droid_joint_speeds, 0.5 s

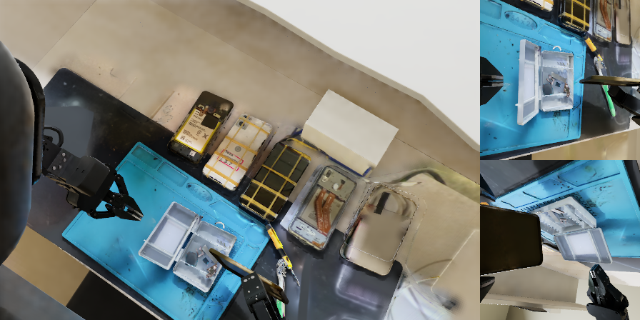R joints 33 -59 40 -105 80 4 -28, 188 -162 90, 58 74 -34, 9 35 93, 77. L joints -2 61 -64 -116 11 14 -23, 187 88 70, 3 -70 -71, -100 -4 0, 0. Camera 121 -172 872, 29 17 -94, 51 -86 0

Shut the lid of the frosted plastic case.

[-0.06, -0.18, -0.07, -0.06, -0.58, -0.40, 0.26, 0.43, -0.02, -0.23, -0.06, 0.21, -0.09, 0.00, 0.00, 1.00]
